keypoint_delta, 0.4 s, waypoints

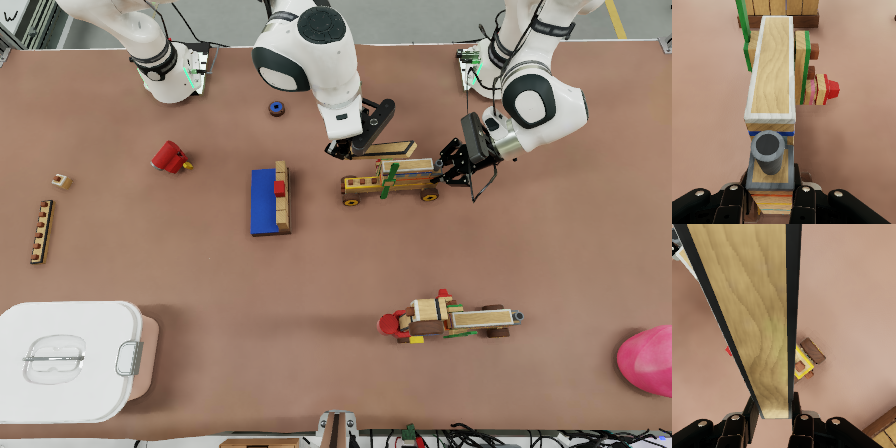R 23 722 460, 15 99 2, -59 11 -80, 31. L 248 840 455, -70 71 -6, -7 2 100, 32. Camera 933, -2 94 35, 100 2 0

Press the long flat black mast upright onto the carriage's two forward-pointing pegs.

R468497503508496479550491527 L526499497501499471497501535
